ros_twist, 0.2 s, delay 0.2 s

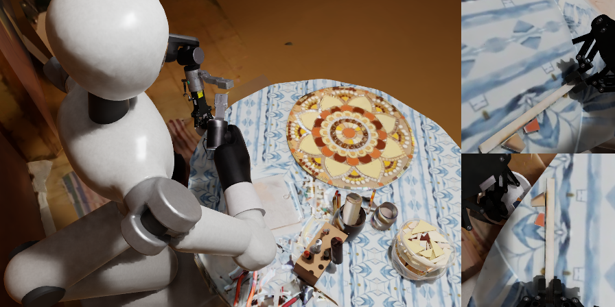R 331 133 16, 27 40 -87, 83 -56 0, 8. L 327 248 -15, -15 -59 -79, -86 -32 40, 5. Camera -46 -569 1208, 27 46 -85, 86 -51 0

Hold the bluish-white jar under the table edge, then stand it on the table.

right_twist: {linear: {x: -0.037, y: 0.027, z: 0.000}, angular: {x: -0.04, y: -0.01, z: 0.03}}
right_gripper: {position: 0.000}
left_twist: {linear: {x: -0.010, y: 0.001, z: 0.001}, angular: {x: 0.00, y: 0.00, z: 0.00}}
left_gripper: {position: 0.000}
